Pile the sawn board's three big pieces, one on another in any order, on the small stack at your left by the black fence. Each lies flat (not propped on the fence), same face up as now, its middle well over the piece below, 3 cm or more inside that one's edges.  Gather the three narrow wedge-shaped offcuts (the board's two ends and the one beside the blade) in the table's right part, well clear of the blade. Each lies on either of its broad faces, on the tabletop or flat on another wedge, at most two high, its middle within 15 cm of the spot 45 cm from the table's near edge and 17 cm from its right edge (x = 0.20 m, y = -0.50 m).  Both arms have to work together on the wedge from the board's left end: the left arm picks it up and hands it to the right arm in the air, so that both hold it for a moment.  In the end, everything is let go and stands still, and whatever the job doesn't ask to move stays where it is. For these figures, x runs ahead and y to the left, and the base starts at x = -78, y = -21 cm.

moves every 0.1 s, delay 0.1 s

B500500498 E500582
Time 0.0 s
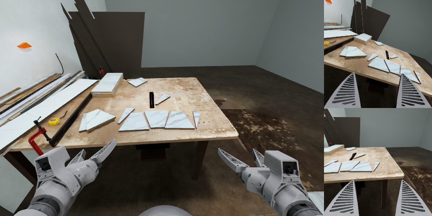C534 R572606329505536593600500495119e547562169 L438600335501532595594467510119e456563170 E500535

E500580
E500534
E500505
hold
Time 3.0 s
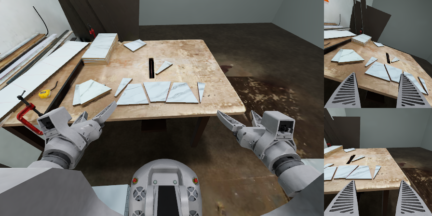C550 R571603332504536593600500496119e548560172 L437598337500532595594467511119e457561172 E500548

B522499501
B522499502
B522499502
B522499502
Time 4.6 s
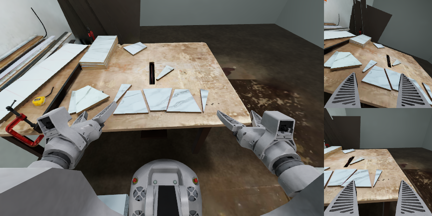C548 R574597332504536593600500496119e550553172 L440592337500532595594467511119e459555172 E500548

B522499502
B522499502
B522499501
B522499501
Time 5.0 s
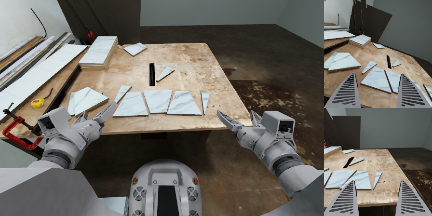C548 R577605332504536593600500496119e554561172 L443599336500532595594467511119e463562172 E500548

B522499502
B522499502
B522499501
B522499501
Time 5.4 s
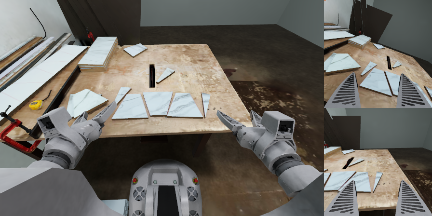C549 R573602333505536593600500495119e548558173 L439596339501532595594467510119e457559174 E500548

B522499502
B522499502
B523499502
B523499501
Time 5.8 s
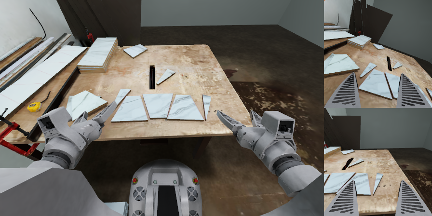C549 R574596331504536593600500495119e550552171 L440591336500532595594467510119e459554171 E500548

B523500501
B522500502
B522500502
B522500502
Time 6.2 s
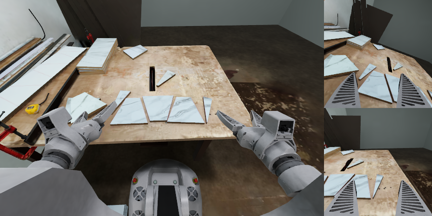C549 R573606333504536593600500496119e548562173 L439601338500532595594467511119e457564173 E500548

B522500501
B522500501
B522500502
B522500502
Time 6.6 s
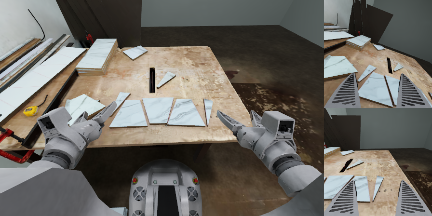C549 R576601334504536593600500496119e551557174 L441596338500532595594467511119e461559174 E500548

B522500502
B522500501
B522500501
B522501501
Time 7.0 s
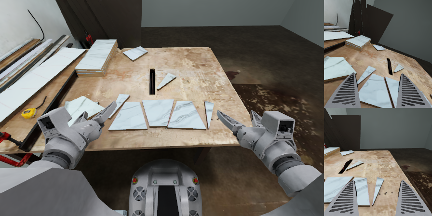C549 R572599334504536593600500496119e548555174 L438594338500532595594467511119e457557173 E500548

B522501502
B522501502
B522501502
B522501501
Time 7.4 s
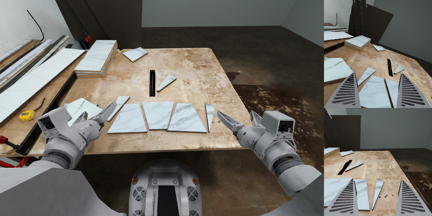C548 R570600335504536593600500496119e547556174 L436595339500532595594467511119e456558174 E500548

B522501501
B522501502
B522502502
B522502502
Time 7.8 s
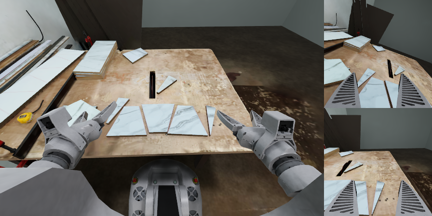C549 R570602334504536593600500495119e545559174 L436597339501532595594467510119e454560174 E500548

B522502501
B523502501
B523502501
B523501502
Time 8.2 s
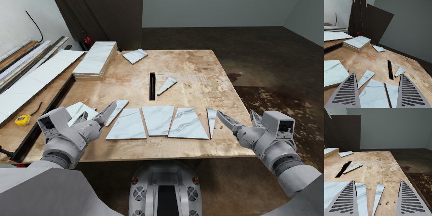C549 R568602333503536593600500497119e546559172 L434597336499532595594467512119e455560171 E500548

B522501502
B522501502
B522502502
B522502501
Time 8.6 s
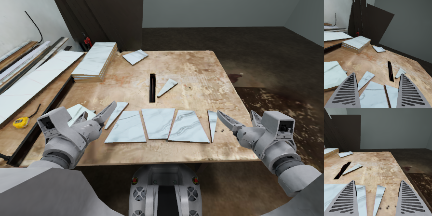C548 R571599331504536593600500495119e546556171 L437594336500532595594467510119e456557171 E500548

B522502501
B522502502
B522502502
B522502502
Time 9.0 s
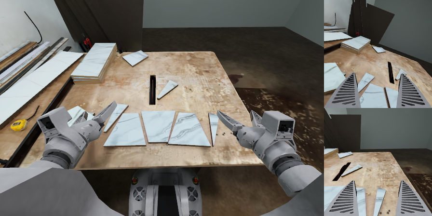C549 R571601333503536593600500497119e548557172 L437596337499532595594467511119e458559172 E500548

B522501501
B522501501
B522501501
B522502502
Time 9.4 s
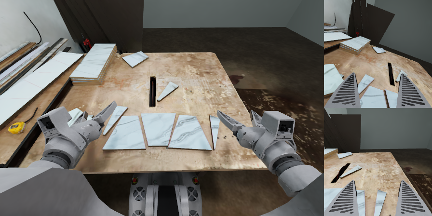C549 R572601334504536593600500496119e549557174 L438596339500532595594467511119e458559174 E500548

B523502502
B523502502
B523502501
B522502501
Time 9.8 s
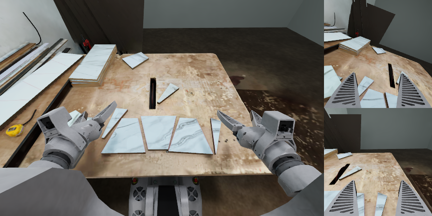C549 R571601334504536593600500496119e548557174 L437596338500532595594467511119e457559173 E500548

B522502502
B522502502
B522501502
B522501501
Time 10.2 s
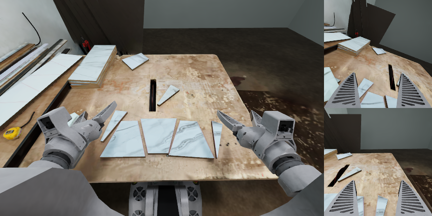C549 R576599331504536593600500496119e553556171 L442594335500532595594467511119e462557171 E500548

B522501501
B522502502
B522502502
B522502502
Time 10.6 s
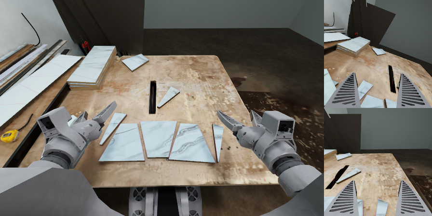C548 R567602333503536593600500496119e544558173 L433597337500532595594467511119e453560172 E500548

B523502501
B523502501
B518502501
B512502501
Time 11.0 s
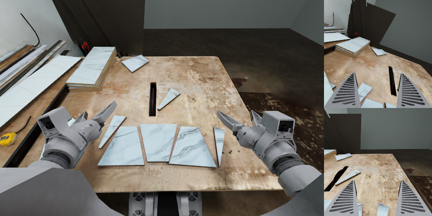C548 R570598337504536593600500496119e547555177 L436593342500532595594467511119e456556176 E500548

B508502501
hold
hold
hold
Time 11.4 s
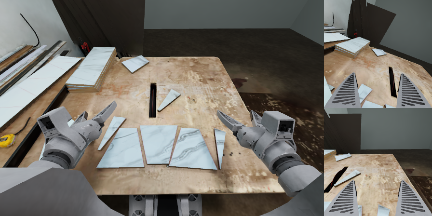C548 R572602332504536593600500496119e548558172 L438596337500532595594467511119e458560172 E500548

hold
hold
R500512497497502500460
R501523494495504501460
R502540489492507501465
